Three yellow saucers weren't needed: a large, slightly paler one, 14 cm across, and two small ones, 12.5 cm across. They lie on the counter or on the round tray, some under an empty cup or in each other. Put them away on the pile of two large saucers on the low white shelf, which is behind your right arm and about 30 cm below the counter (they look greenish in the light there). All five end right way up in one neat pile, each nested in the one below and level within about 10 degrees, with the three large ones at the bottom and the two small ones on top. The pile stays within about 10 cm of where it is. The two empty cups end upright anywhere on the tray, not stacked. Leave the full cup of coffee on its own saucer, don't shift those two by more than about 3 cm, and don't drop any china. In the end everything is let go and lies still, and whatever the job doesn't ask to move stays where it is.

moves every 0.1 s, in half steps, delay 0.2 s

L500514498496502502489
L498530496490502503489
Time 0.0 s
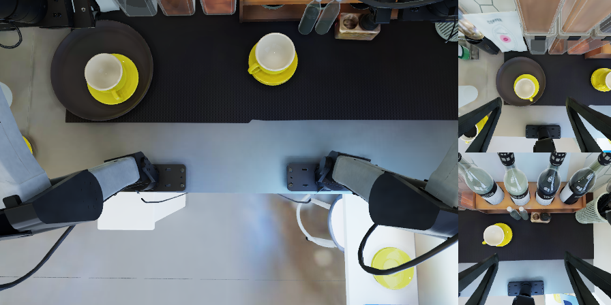C584 R566605319501589545600500498098 L430608321502590543600497500098

L496558494482506507461
L496574494477508509466
L496584494475512511483
L494586496475512513477
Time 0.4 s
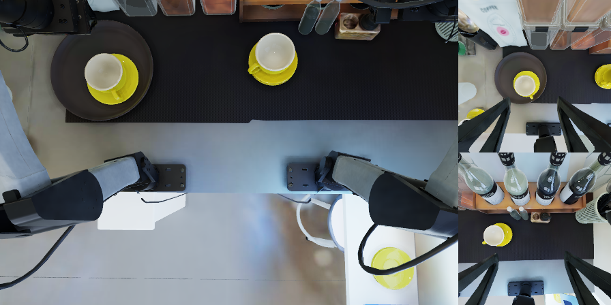C584 R566605319501589545600500498098 L430614320502593536600498500063

L492584498477512513477
L492582498477512513487
L492580498479512513500
L492578496479512513500
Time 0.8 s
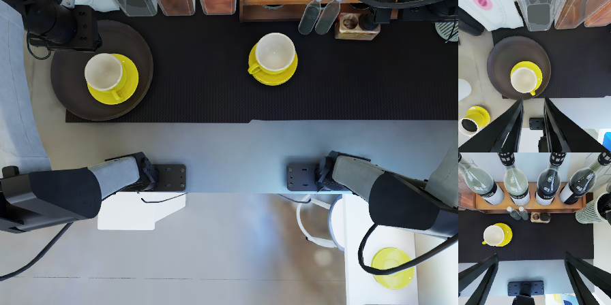C584 R566605319501589545600500498098 L430628317499598522600502495032

L494570496481512511500
L494550498485510509500
L496542500488508507500
L496538498490508507500
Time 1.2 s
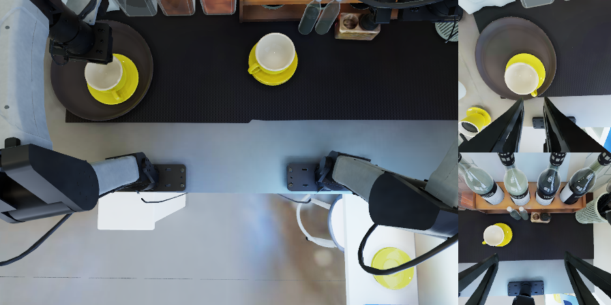C584 R566605319501589545600500498098 L429640315496599510599505489031

L498538496490508505500
L498534494490508505500
L498528496492506506500
L500520496492504504500
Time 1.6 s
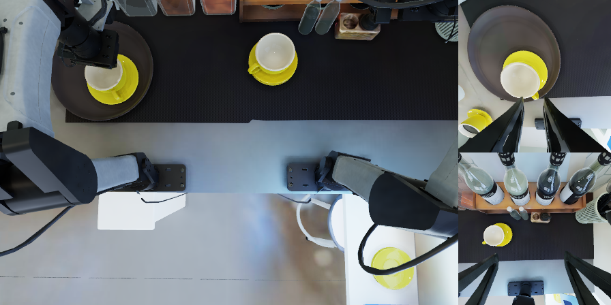C584 R566605319501589545600500498098 L429646315493600505599507486031

L500518496492504504500
L500520496492504504500
L500522494492506504500
L500524492490506503500
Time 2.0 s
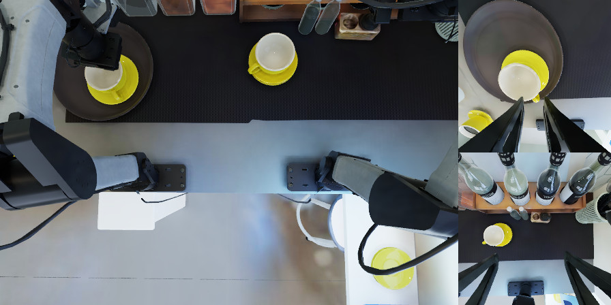C584 R566605319501589545600500498098 L428649315492600503599508485031

L500518492492504502500
L500512494494504502500
L502506492494502502500
L502506492494502502500
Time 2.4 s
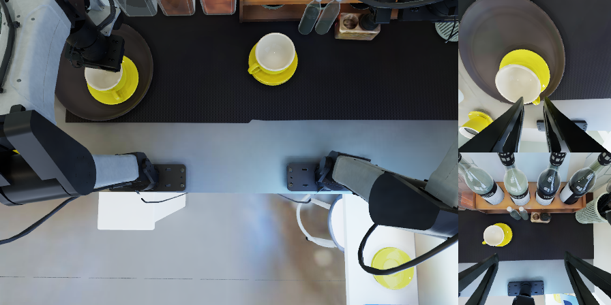C584 R566605319501589545600500498098 L428651315491600501598509484031

L502506492494502502500
L500506492494502500500
L500504492
L500502492
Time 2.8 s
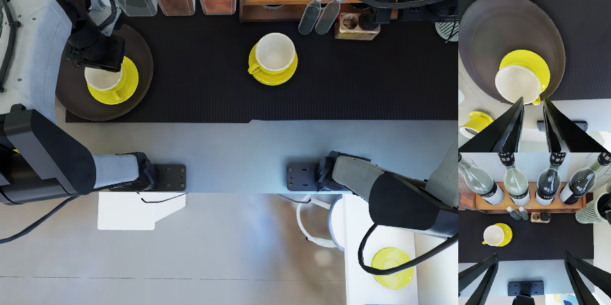C584 R566605319501589545600500498098 L428652315491600501598509483031

L500502496
L500502496
L500502496
L500500496
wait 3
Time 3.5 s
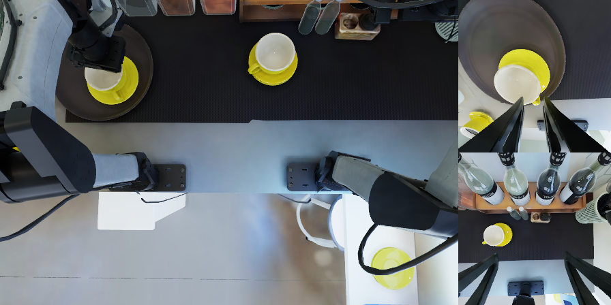C584 R566605319501589545600500498098 L428652315491600500598509482031

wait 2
L500508500
L502516498
L502532498
L502542502
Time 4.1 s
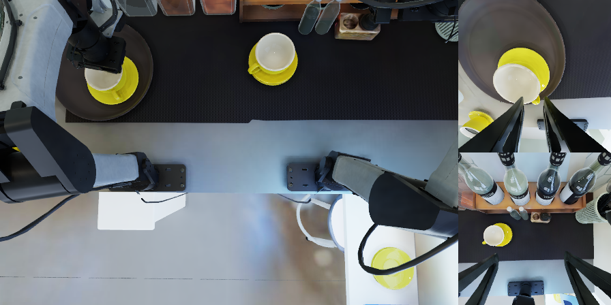C584 R566605319501589545600500498098 L428653314491600499598509482031

L502546508506500500500
L501544514508500500500
L501534520510500503500
L501524522510500503500
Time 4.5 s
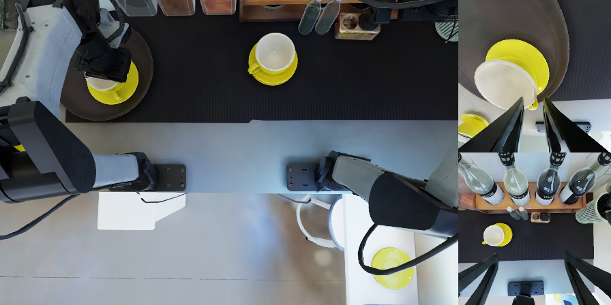C584 R566605319501589545600500498098 L429660311491600496598508482031

L501512522510500503500
L499506518508500500500
L499502514508500500469
L499500512506500500469
